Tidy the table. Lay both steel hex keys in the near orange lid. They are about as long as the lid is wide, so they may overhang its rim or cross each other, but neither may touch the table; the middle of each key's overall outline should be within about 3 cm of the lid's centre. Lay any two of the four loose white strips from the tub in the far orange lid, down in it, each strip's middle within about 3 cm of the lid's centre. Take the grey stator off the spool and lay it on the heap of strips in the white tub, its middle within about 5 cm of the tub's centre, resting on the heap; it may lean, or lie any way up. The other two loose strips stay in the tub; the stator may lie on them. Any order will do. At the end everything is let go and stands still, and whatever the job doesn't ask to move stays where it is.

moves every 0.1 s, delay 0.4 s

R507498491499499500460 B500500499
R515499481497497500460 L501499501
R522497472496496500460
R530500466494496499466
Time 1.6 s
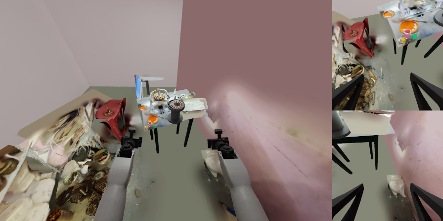C544 R589684364512560579599484498089e577653212 L438682366491560579599516499089e446654214 E500544

R528501464494496499482
R516501477496497500494
R515500477497497500500
R517499473496496501500
R522497467495495501500
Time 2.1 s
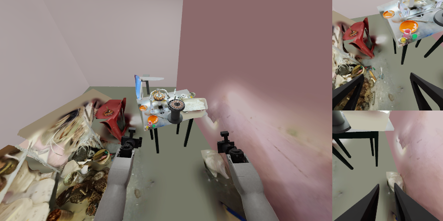C544 R596681355507564577599484504025e584652205 L438682366491560579599516499089e446654214 E500544

R522501476496497499500
R519501477496497499500
R516500473496495501500
R521497467495495501500
R521500476496497499500
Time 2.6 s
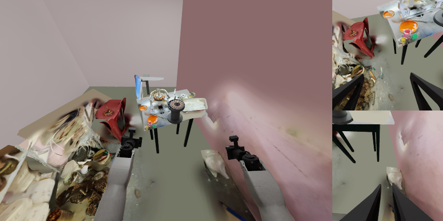C544 R605678344503567574598485510021e595648196 L438682366491560579599516499089e446654214 E500544

R518500477496497499500
R514500473496495501500
R521497467496495501500e534475473
R520500476497497499500e528480480
R518501476496496499500
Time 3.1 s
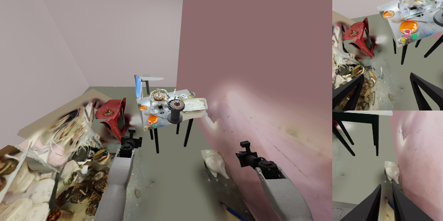C544 R614677333499571570598485517021e607642186 L438682366491560579599516499089e446654214 E500544

R517498474496495501500
R521497467496495502500
R519500477497497499500
R514501476496496500500e520478483
R514500473496495502500e522474481
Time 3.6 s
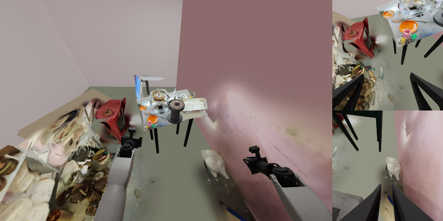C544 R621675322492574566596489524021e617634178 L438682366491560579599516499089e446654214 E500544

R523497466495494501500
R519499477497497499500
R513502476496496500500
R514500472496495502500
R524498466496495502500
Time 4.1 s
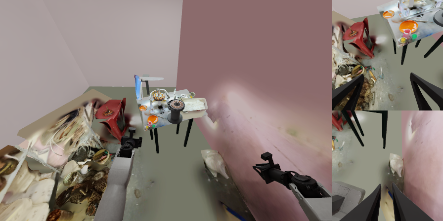C544 R630672310486577562595492531021e626624169 L438682366491560579599516499089e446654214 E500544

R518500477497497500500e500490487
R514502476496497501500e496495488
R515500473497496502500
R522496471497496502500
R518500477496497500500e494499490
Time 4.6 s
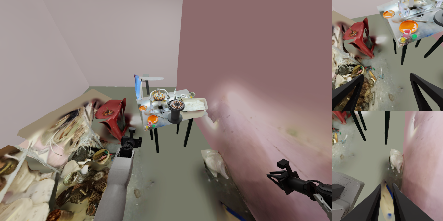C544 R640670299482579558592493538021e632614161 L438682366491560579599516499089e446654214 E500544

R511501481497497501500e488508494
R509500485499498502500
R509499486499498502500
R512499486e490507497
R507499488498498501500e485515500
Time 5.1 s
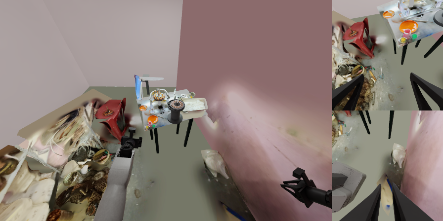C544 R648669288477582552589496545021e631610156 L438682366491560579599516499089e446654214 E500544

R505501492
R503501494
R505499494499499500500e491510502
R506499492499498500500e488513503
R506500494
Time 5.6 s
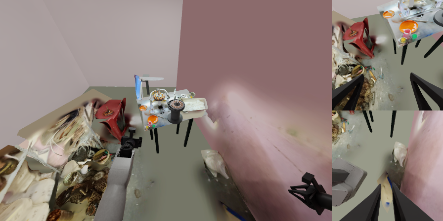C544 R651667282474583550588498548021e625615154 L438682366491560579599516499089e446654214 E500544

R502502496
R501501497e498503501
R500501497e498503501
hold
hold
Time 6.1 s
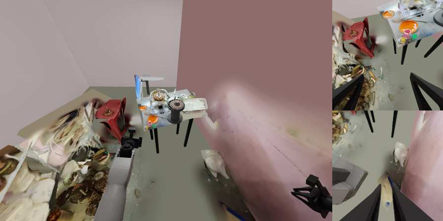C544 R653667280473582550587499549021e621619155 L438682366491560579599516499089e446654214 E500544

hold
B505501502
B510502504
B515503506
B519504506
B520504507
B521504507
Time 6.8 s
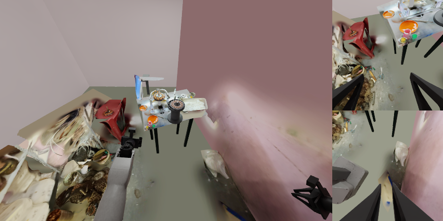C544 R653667279473583549587499549021e620619155 L438682366491560579599516499089e446654215 E500544

B521504506
B521505506
B521505507
B520505507
B520505507
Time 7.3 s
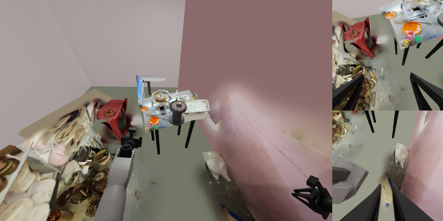C544 R655665281473583549587499549021e622617157 L440680368491560579599516499089e448651216 E500544

B520505507
B520505506
B521504506
B521504507
B521504507
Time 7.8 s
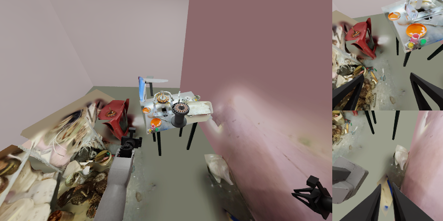C544 R655668276473583549587499549021e622620152 L440683364491560579599516499089e448654212 E500544

B521505507
B521505507
B521505507
B520505506
B520505507
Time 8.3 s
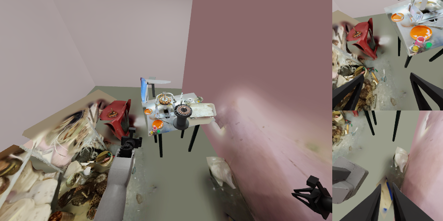C544 R656668282473583549587499550021e624620157 L440683368490560579599516500089e449655216 E500544

B520504507
B521504507
B521504507
B521505507
B521505506
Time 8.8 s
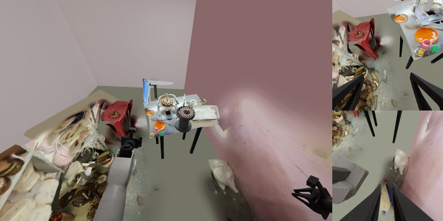C544 R653663277473583549587499549021e620614153 L437678364491560579599516499089e446649212 E500544

B521505506
B521505507
B521504507
B520504507
B520504507
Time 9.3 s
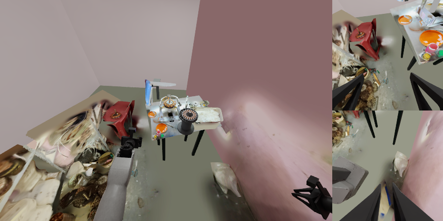C545 R652668279473583549587499549021e619620155 L437683366491560579599516499089e445655214 E500544

B520505506
B521505507
B521505507
B521504507
B521504507
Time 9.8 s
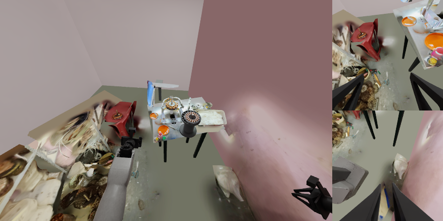C545 R660670278472583549586499551021e630621154 L444685362489560579599516501089e454656211 E500544

B521504506
B521505506
B521505507
B520505507
B520504507
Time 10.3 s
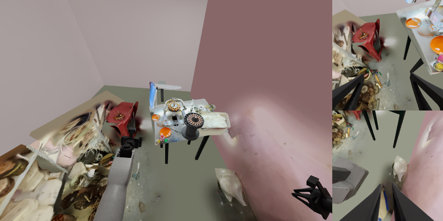C544 R653669276472583549587499550021e621621152 L437684362490560579599516500089e447655210 E500544

B520504507
B521504506
B521504506
B521505507
B521505507
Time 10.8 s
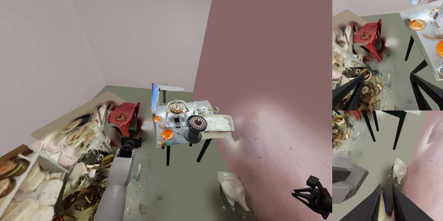C544 R655670279473583549587499549021e623622155 L440685366491560579599516499089e448656214 E500544

B521505507
B521505507
B521504507
B521504507
B521504507
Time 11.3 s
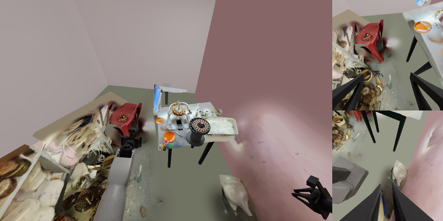C544 R658668281472583549587499550021e627620157 L442683367490560579599516500089e452654215 E500544

B520504507
B520504506
B520504506
B521505506
B521505507
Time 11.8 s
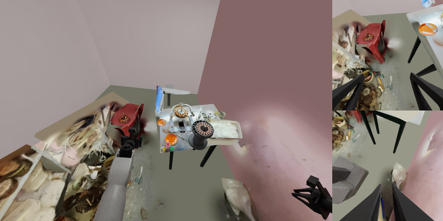C544 R656668281472583549587499550021e625620156 L440683366490560579599516500089e450654214 E500544

B521505507
B521504507
B521504507
B521504507
B521504507
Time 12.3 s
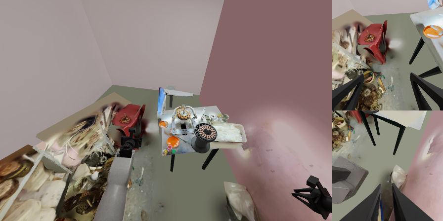C544 R657667280473583549587499550021e625619156 L442682367490560579599516500089e451653215 E500544

B521504507
B521504506
B521505506
B521505506
B521505507
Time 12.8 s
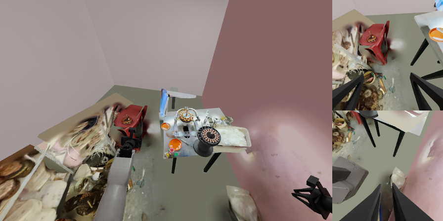C545 R656670280473583549587499549021e623621155 L441685368491560579599516499089e449656216 E500544

B520504507
B520504507
B520504507
B521504507
B521504507
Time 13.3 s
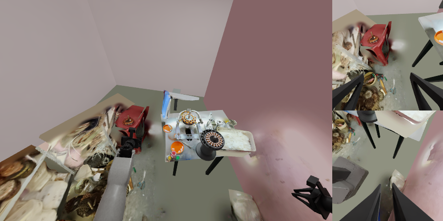C544 R657666281472583549587499550021e625618156 L441681366490560579599516500089e450652214 E500544

B521504507
B521504506
B521504506
B521504507
B521505507
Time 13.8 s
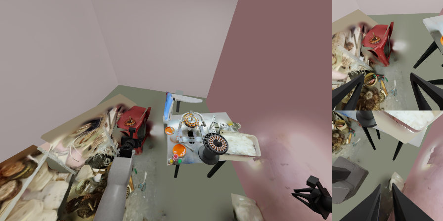C545 R656670279472583549587499550021e624622154 L440685365490560579599516500089e450656213 E500544

B521505507
B521505507
B521504506
B521504506
B521504507
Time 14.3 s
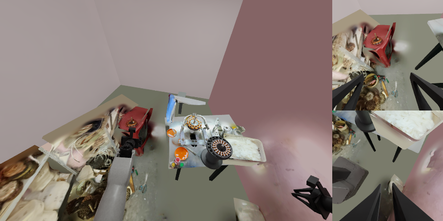C544 R659669277473583549587499549021e626621153 L443684365491560579599516499089e452655213 E500544

B521504507
B521504507
B521504507
B520504507
B520504507
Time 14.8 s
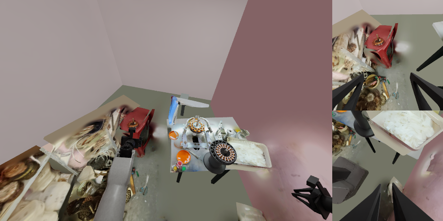C543 R654669278473583549587499549021e620621154 L439684367491560580599516499089e446655215 E500544

B520504507
B521504506
B521504506
B521504507
B521504507
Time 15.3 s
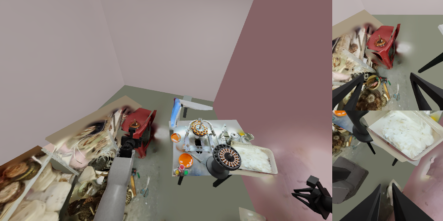C543 R657666279473583549587499549021e624618155 L441681366491560579599516499089e450653214 E500544

B521504507
B521504507
B521504506
B521504506
B521504507
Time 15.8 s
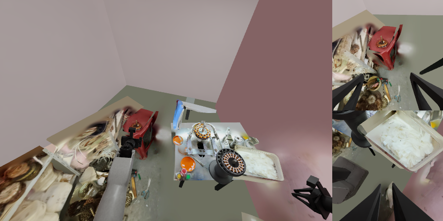C544 R659666280472583549586499550021e628618155 L443681365490560579599516500089e453653213 E500544

B521504507
B521504507
B521504507
B521504507
B521504506
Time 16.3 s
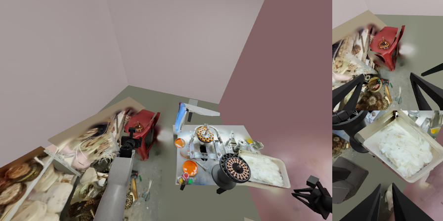C544 R655668281473583549587499550021e623620157 L439683368490560579599516500089e448655216 E500544

B521504506
B521504507
B521504507
B521504507
B521504507
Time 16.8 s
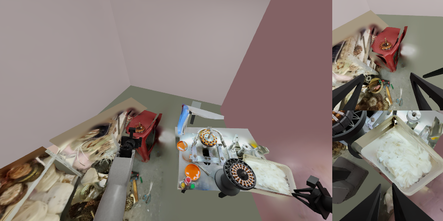C543 R653668280473583549587499549021e621620156 L438683367491560579599516499089e446654215 E500544

B521504507
B521504507
B520504506
B516503504
B511502503
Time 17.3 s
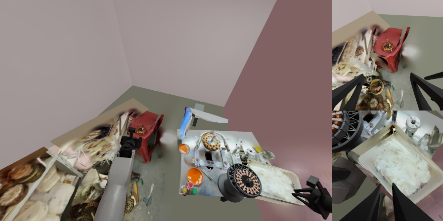C544 R655669279473583549587499550021e623621155 L440684366490560579599516500089e449655214 E500544

B506502501
hold
hold
hold
hold
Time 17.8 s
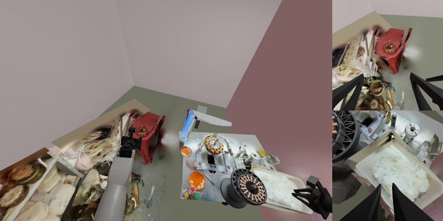C544 R658669283472583549586499550021e627621159 L441684368490560579599516501089e452655216 E500544

R502504505496499499500
R503507509493499497500
R506510516487498492500e524499526
R508510522484498490500e531498535
R507510528484498490500
R510509528484497490500
R513510526483497489500
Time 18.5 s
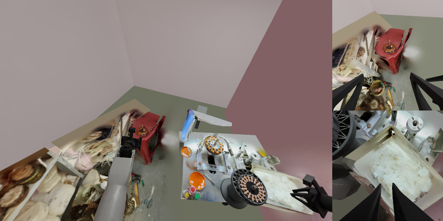C544 R656675280475587542587501550021e627622158 L439686366490560579599516500089e448658214 E500544

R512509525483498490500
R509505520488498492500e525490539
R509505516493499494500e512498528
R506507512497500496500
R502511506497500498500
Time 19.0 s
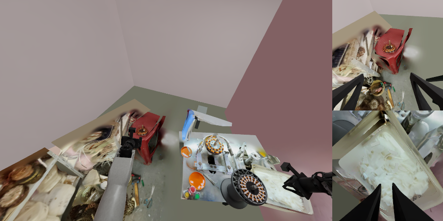C544 R658682289487598515585503552021e642618175 L439686366490560579599516500089e448658214 E500544

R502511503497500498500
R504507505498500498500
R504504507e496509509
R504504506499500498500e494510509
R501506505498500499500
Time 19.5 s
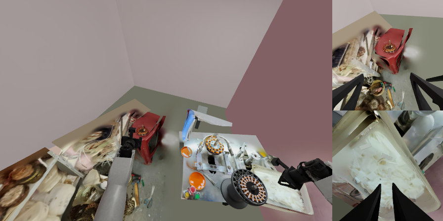C544 R659687294494600502584504554021e648616186 L439686366490560579599516500089e448658214 E500544

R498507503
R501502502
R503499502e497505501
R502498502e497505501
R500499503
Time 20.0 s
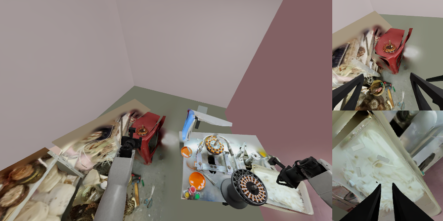C544 R660690295496600499584504554021e648618190 L439686366490560579599516500089e448658214 E500544

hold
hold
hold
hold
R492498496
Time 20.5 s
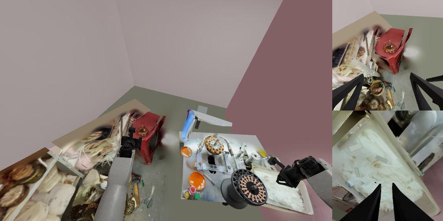C544 R661690296497600499584503554021e647619190 L439686366490560579599516500089e448658214 E500544

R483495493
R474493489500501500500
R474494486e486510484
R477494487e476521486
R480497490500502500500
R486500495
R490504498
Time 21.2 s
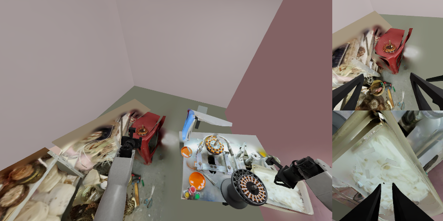C544 R655688294497600499585503553021e645620188 L439686366490560579599516500089e448658214 E500544

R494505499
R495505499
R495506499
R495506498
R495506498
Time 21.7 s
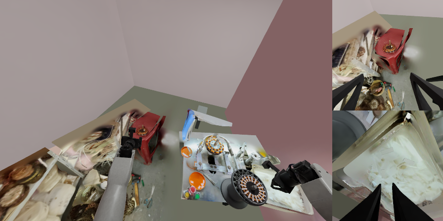C544 R648687290497600498585504552021e637627183 L439686366490560579599516500089e448658214 E500544

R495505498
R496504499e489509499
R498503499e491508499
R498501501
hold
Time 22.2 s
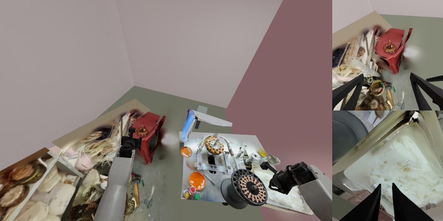C544 R646690289497600498585503552021e635629183 L439686366490560579599516500089e448658214 E500544

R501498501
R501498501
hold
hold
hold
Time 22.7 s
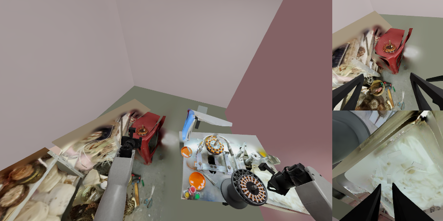C544 R644692288497600498586503551021e632631182 L439686366490560579599516500089e448658214 E500544

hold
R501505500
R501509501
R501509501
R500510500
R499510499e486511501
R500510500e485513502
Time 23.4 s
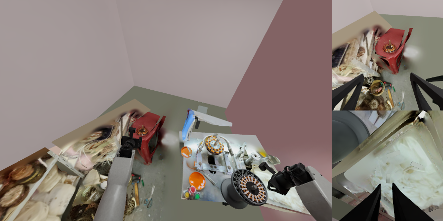C544 R645691289498600499585503552021e632631182 L439686366490560579599516500089e448658214 E500544

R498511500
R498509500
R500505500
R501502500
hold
